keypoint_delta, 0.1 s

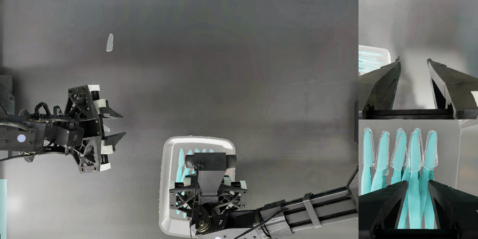R 40 842 -111, 0 93 36, 100 0 1, 18. L -138 763 -2, 40 91 6, -14 0 99, 27. Camera 870, -2 100 1, 100 2 0

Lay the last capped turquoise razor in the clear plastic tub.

R500496500505499501496499501 L500500500500500504501500496
